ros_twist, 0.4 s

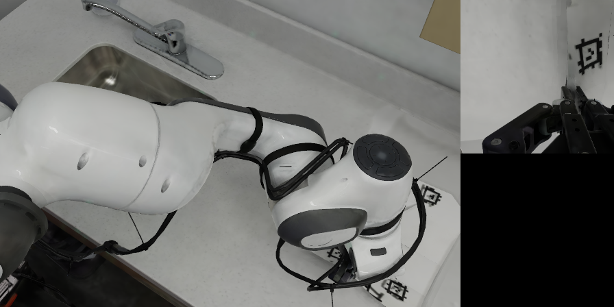R 457 -467 72, 3 -8 -100, 99 -15 4, 9. Camera 65 -455 926, 48 28 -83, 50 -87 0

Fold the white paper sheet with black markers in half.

twist: {linear: {x: -0.110, y: 0.006, z: 0.087}, angular: {x: -0.05, y: -0.13, z: 0.05}}
gripper: {position: 0.000}
